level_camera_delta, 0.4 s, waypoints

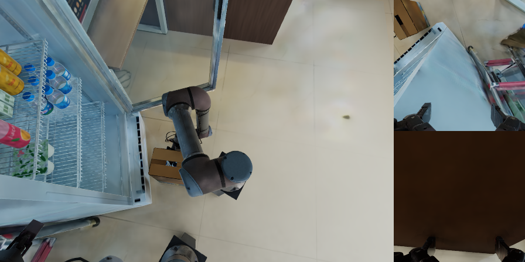R -178 1567 347, -28 71 -64, -96 -26 14, 88. L -417 562 -82, -42 88 23, -50 -1 -87, 88. Camera 1630, 0 94 35, 100 0 0

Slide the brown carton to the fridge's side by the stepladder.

R493501456501487501500
